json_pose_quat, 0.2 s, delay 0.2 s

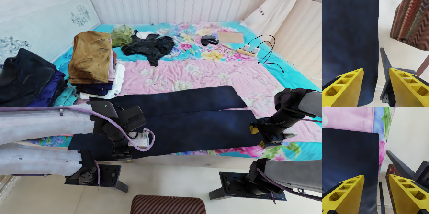R 172 -384 59, 1 0 -100, -99 -15 -1, 51. L 95 177 61, 2 -1 -100, -99 -17 -2, 52. Camera -92 6 563, 65 7 -76, 7 -100 -4
{"right": {"position": [0.172, -0.384, 0.059], "rotation": [0.003, -0.758, 0.652, -0.002], "gripper": 0.051}, "left": {"position": [0.095, 0.177, 0.061], "rotation": [0.003, -0.764, 0.646, -0.009], "gripper": 0.052}}

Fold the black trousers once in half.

{"right": {"position": [0.168, -0.382, 0.059], "rotation": [0.000, -0.757, 0.653, 0.005]}, "left": {"position": [0.091, 0.180, 0.061], "rotation": [0.005, -0.762, 0.648, 0.001], "gripper": 0.051}}
